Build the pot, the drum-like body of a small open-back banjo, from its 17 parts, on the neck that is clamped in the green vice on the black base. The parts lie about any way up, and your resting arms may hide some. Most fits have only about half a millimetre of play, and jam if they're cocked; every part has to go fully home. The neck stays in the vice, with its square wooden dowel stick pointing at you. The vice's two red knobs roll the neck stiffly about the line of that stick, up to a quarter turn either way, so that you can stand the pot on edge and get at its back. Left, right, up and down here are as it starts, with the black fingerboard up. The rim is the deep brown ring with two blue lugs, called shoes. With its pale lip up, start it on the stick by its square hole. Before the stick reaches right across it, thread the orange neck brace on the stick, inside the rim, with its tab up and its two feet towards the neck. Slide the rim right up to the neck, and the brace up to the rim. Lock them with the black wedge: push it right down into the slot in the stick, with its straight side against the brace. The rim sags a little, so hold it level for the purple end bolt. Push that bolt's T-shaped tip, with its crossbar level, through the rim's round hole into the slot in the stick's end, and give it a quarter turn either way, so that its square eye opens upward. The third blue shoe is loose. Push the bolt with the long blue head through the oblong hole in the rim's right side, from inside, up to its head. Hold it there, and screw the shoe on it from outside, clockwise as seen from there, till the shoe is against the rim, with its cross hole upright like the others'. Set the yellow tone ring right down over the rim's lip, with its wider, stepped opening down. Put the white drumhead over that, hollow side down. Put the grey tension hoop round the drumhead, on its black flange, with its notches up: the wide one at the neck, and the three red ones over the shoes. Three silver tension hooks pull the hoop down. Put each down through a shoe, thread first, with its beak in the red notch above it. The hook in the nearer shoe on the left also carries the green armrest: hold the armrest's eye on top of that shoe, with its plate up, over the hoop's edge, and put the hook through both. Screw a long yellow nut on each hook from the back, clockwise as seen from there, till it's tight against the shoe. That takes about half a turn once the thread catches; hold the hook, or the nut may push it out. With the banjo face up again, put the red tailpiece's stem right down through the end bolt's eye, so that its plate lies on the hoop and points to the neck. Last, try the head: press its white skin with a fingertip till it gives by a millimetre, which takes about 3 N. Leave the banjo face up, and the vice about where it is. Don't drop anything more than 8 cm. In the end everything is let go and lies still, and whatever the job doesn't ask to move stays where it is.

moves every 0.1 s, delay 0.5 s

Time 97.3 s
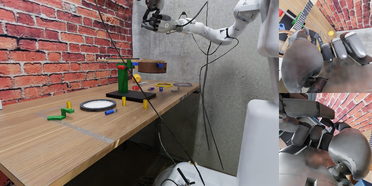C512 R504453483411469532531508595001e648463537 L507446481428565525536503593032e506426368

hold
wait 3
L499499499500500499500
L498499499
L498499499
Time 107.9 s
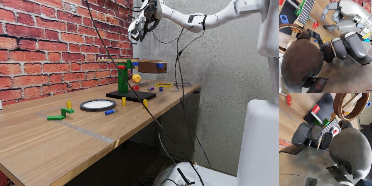C512 R498474502541586469587453485023e595442531 L508463480443577529548503588011e506434369

L502527498498501495492
L503520499499501496492e501500496
L502515498e500495494
L499512498
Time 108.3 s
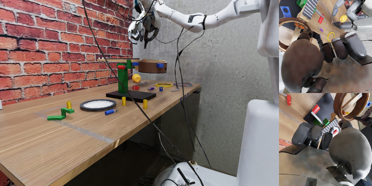C512 R498474502541586469587453485023e595442531 L509476479453583529552500585011e507439369

L500510500
L501510500
L502510499e500496496
L502509500e500493495
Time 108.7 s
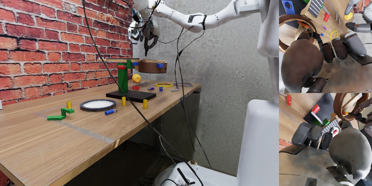C512 R498474502541586468587453485023e595442531 L510486478458587527553499585011e507442368

L500509499
L500507499
L500504499
L501503500
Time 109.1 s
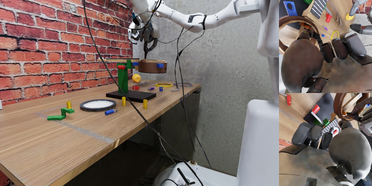C512 R498474502541586468587453485023e595442531 L509489478458587527554499584011e508442367

L501502500
L501502500
L501502500
L501502500
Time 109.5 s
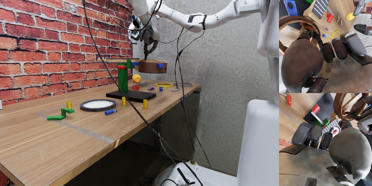C512 R498474502541586468587453485023e595442531 L509491478458587527554499584011e508441366

L501502500
hold
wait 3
L499502501501500499493
L497505501503500497493
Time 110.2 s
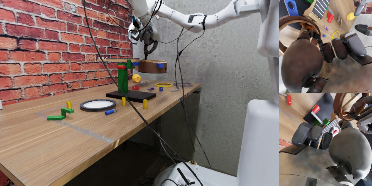C512 R498474502541586468587453485023e595442531 L509492478458587527553499585011e508441366

L497504501502500498493
L496504501502499498493
L496503502503500498493e500498496
L496503501e500495496
L495502499
L496499500
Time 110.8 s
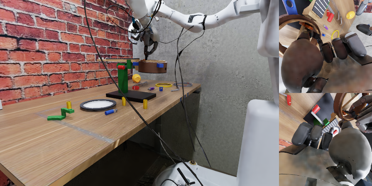C512 R498474502541586468587453485023e595442531 L510493478460587529554496584011e508442365

L496498500
L496498500
L496498500
L496498500
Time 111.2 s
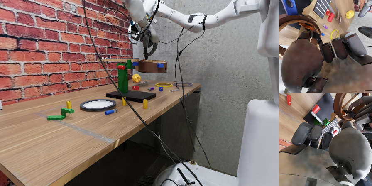C512 R498474502541586468587453485023e595442531 L509495479463587532554493584011e508442364

L496498500
L497498500
L497499500
L498499501
L498499501
L498499501
L498499501
L498499501
L498499501
L497499501
L495498501500498501493
L496498501
L496498501
L496498501
L496498501
L496499501
L496499501
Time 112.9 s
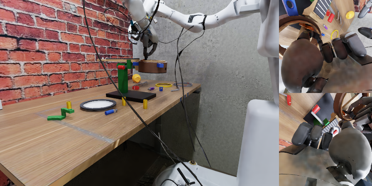C512 R498474502541586468587453485023e595442531 L509495479463587531554493584011e508442364

L496498501
L496498501
L495501501502500501493
L495503501503501502493
L495502501
L495502501
L495501501
L495501501
L495501501
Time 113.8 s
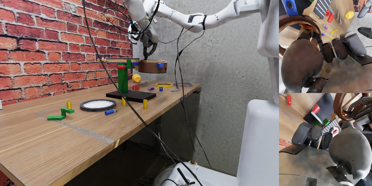C512 R498474502541586468587453485023e595442531 L509495479462587532555493583011e508442364

L495501501
L495501501
L495501501
L495503501
L495504501500498501493
L495504501
L494503500
L494502500
L494502500
L495502500
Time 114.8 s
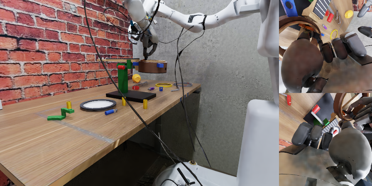C512 R498474502541586468587453485023e595442531 L509495479462586534555492583011e508442363

L495502500
L495502500
L495502500
L495502500
L495504500
L495506499
L495507499
L495508499
L495508499
L495508499
L495509499
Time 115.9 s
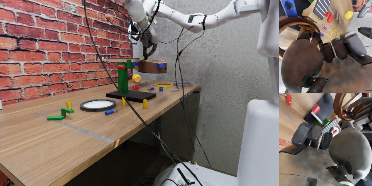C512 R498474502541586468587453485023e595442531 L509495479462586534555492583011e508443363

L495509499
L500500500500500500493
hold
L500501499
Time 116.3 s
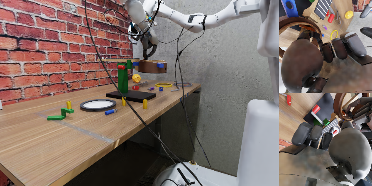C512 R498474502541586468587453485023e595442531 L509497479462586534555492583011e509443363

hold
L499500499
L498499498499499500493
L498499498
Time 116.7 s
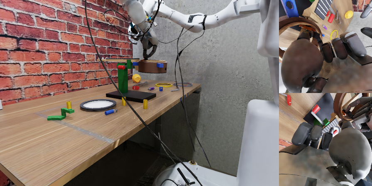C512 R498474502541586468587453485023e595442531 L509497479462586534555491583011e509444362

hold
L499502500
L499503500
L499505500
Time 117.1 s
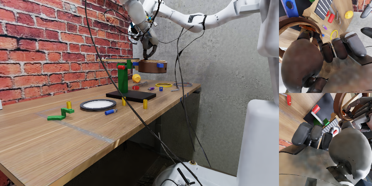C512 R498474502541586468587453485023e595442531 L509497479462586534554492584011e509444362

L499506500
L499507500
L499508500
L499507500
L500500500
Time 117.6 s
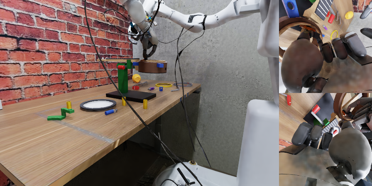C512 R498474502541586468587453485023e595442531 L508497479462586533554492584011e509443362

hold
hold
hold
hold
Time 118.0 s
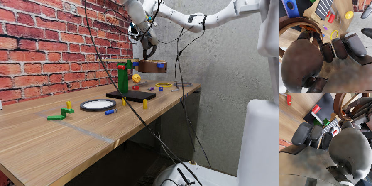C512 R498474502541586468587453485023e595442531 L508497479462586534555492583011e509444362

L500497500
L500493500
L500494500
L501496501
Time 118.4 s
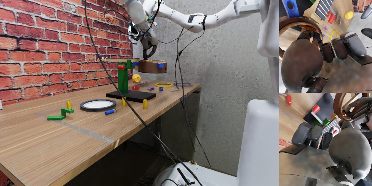C512 R498474502541586468587453485023e595442531 L508497479462586533554492584011e509444362

L501498501
L501498501
L501498501
L501498501
L501498501
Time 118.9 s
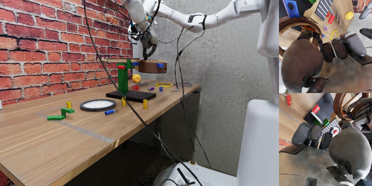C512 R498474502541586468587453485023e595442531 L508496478461586533554493584011e509443362

L501498501
hold
L502498501504502504493
L503498501507503508493
L502498501506502505493
L501499501
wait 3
L500500502500499501493
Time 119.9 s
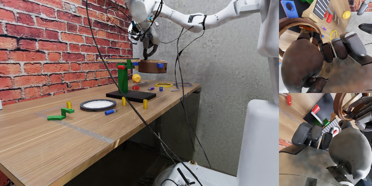C512 R498474502541586468587453485023e595442531 L509496478457582538557492582011e509444359

L499500502
hold
hold
hold
hold
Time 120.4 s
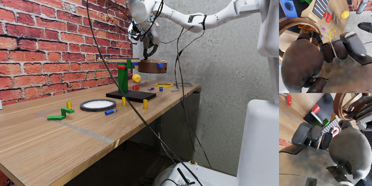C512 R498474502541586468587453485023e595442531 L509496478457581539557491582011e510444358

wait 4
L498501501499500502493
L497501501499500503493
L497501501
L497501501
L497501501
L497501501
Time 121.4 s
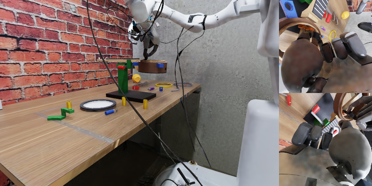C512 R498474502541586468587453485023e595442531 L509496479456581539557492582011e510444358

L497501500
L497501500
L497501501
L498501501
L496501500
L495501500
L496501500
L496501500
L496501500
L496501500
L496501500
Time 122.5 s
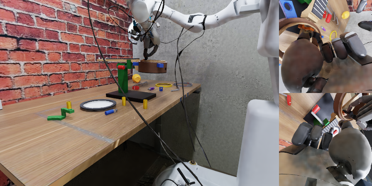C512 R498474502541586468587453485023e595442531 L509496479455581539557493582011e510444359

L496501500
L496501500
L496501500
L496503500499499502493
L496505500
L496506500
L496507500
L495508499
L495509499
L495509499
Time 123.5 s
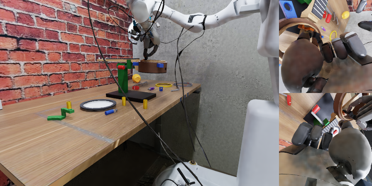C512 R498474502541586468587453485023e595442531 L509496479455580539557493582010e510444359

L495509499
L496508498
L500500500500500500493
hold
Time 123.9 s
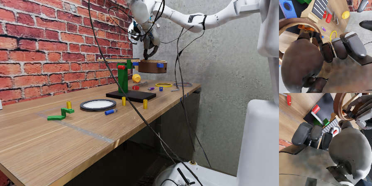C512 R498474502541586468587453485023e595442531 L509497479454580539558493582010e510444359

hold
hold
L499501498
L498499497499499499493
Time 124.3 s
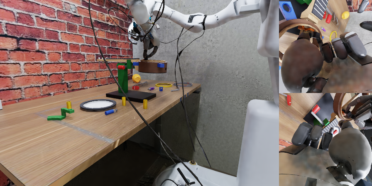C512 R498474502541586468587453485023e595442531 L509497479454580539557493582010e510445359

L499499497
L499500497
L499502498
L500503498
L500505498
L500506499
L500507499
L500500500
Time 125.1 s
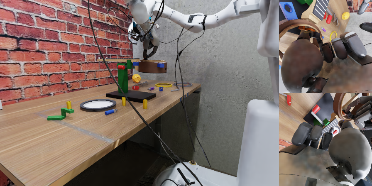C512 R498474502541586468587453485023e595442531 L508497479454580538557493582010e510445359

hold
hold
hold
hold
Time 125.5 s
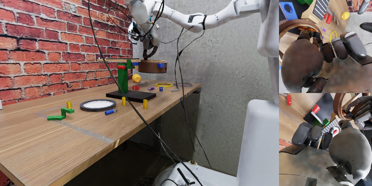C512 R498474502541586468587453485023e595442531 L508497479454580539557493582010e510445359

L500500499
L500499498
L500499498
hold
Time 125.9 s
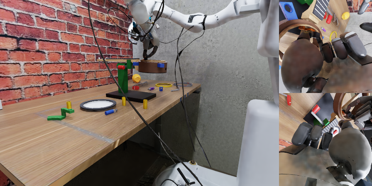C512 R498474502541586468587453485023e595442531 L508497479454580538557493582010e510445359

L500501499
L500503499
L500505499
L501506499
L500507499
L500508499
L500500500
hold
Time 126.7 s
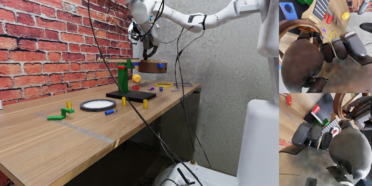C512 R498474502541586468587453485023e595442531 L508497479454580538557493582010e510444359

hold
hold
hold
L500498500
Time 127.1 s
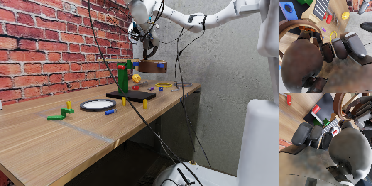C512 R498474502541586468587453485023e595442531 L508497479454580539557493582010e510445359

L500494500
L500495500
L501497500
L501498501
L501498501
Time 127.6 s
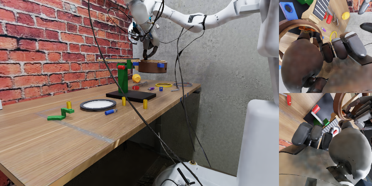C512 R498474502541586468587453485023e595442531 L508497479454580538557493582010e510444359

L501498501
L501498501
L501498501
L501498501
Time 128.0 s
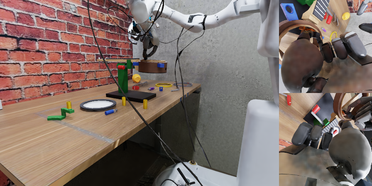C512 R498474502541586468587453485023e595442531 L508496479454580538556494582010e510444358

L501498500
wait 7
L502500499504502505493
L503499499507503509493
L502501499505501506493
hold
hold
hold
hold
hold
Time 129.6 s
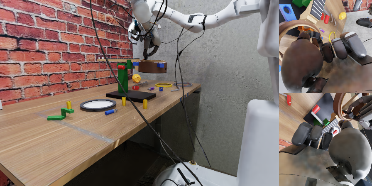C512 R498474502541586468587453485023e595442531 L509495479449574544559493580010e511445355

L499502499498500500493
L499503498
L498502499
L499501499
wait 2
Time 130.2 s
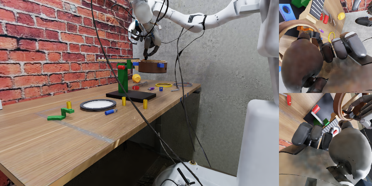C512 R498474502541586468587453485023e595442531 L509495479449574544559493581010e511445354

L499502499498501501493
L499502499
hold
hold
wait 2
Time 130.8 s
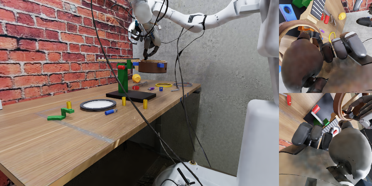C512 R498474502541586468587453485023e595442531 L508496478449574543559494581010e511445355

L500502500
L500503500
L500504500
L500505500
L500506500
L500506500
L500500500
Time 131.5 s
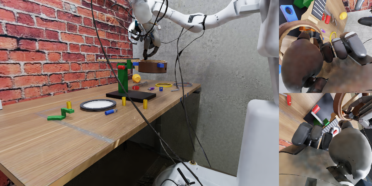C512 R498474502541586468587453485023e595442531 L508496478449575542560495580010e511445356

hold
hold
hold
L500500500
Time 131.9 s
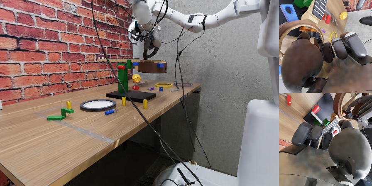C512 R498474502541586468587453485023e595442531 L508497478449574543560495580010e511445355

L500499500
hold
hold
L500501500
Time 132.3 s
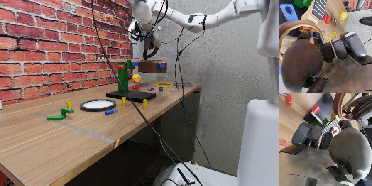C512 R498474502541586468587453485023e595442531 L508497478449575543560495580010e511445355

L500503500
L500504500
L500505500
L500507500
L500500500
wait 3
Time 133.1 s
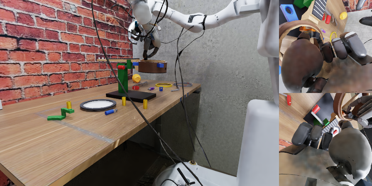C512 R498474502541586468587453485023e595442531 L508497478449574543560495580010e511445356

L500500500
L501499500
hold
hold
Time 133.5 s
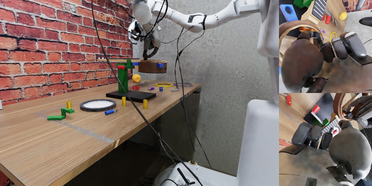C512 R498474502541586468587453485023e595442531 L508497478449574543559495580010e511445356

L501501500
L501502500
L501504500
L501506500
L501507500
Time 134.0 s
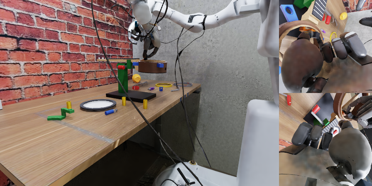C512 R498474502541586468587453485023e595442531 L508497478448575542559495580010e511445356

L500500500
hold
hold
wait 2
L500498500
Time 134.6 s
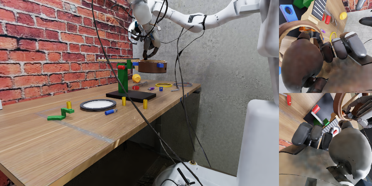C512 R498474502541586468587453485023e595442531 L508497479449574543560495580010e511445356

L500495500
L501495500
L501496501
L501498501
L501498501
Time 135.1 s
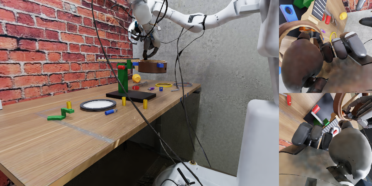C512 R498474502541586468587453485023e595442531 L508497479449575542559495580010e511445356

L502498501
L502498501
L502498501
L501498501
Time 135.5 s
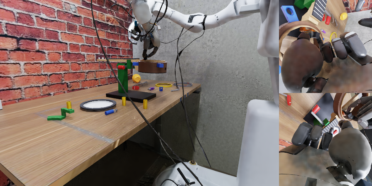C512 R498474502541586468587453485023e595442531 L508497478448575542559496580010e511445356

L501498501
L501498501
L501498501
L501498501
L501499501
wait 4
L501501500
L501502500
L501502500
L501503500
L501504500
L501504500
L501504500
L501503500
L501503500
L501504500
L500504500
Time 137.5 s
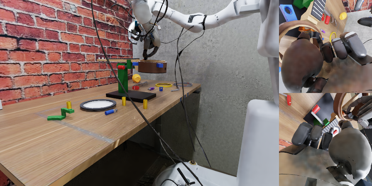C512 R498474502541586468587453485023e595442531 L508496479448574543560495580010e511445356

L500505500
L500505499
L500506499
L499506499
L500500500
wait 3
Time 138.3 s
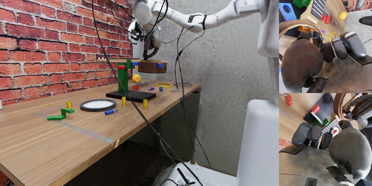C512 R498474502541586468587453485023e595442531 L508497479449574543560495580010e511445356

hold
hold
L499501499
L499501498
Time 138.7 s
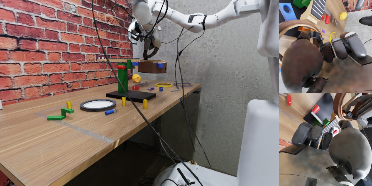C512 R498474502541586468587453485023e595442531 L508497479449574543560495580010e511445356

L499502498
L499502498
L499502498
L499502498
L499503498
L499503498
L499502499
L499502499
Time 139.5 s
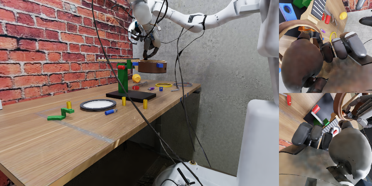C512 R498474502541586468587453485023e595442531 L508497479449574543560495580010e511445356

L499503499
L499503499
L499503499
L499502499
